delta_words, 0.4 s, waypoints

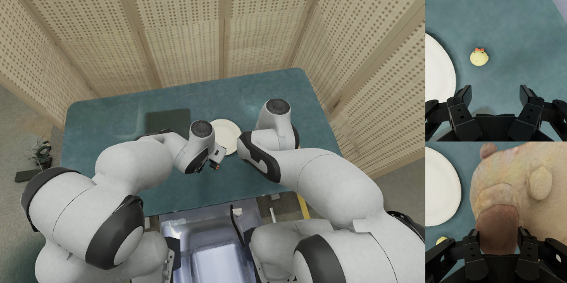R 184 887 379, 0 100 0, 89 0 -45, 46. L -52 960 353, -3 100 2, -47 1 -88, 66. Camera 1063, -1 90 43, 100 1 0

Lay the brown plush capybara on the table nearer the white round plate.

R up 3 away 3 tipaway 0 close 39 L right 35 down 7 away 5 tipnear 1 tipright 2 open 1
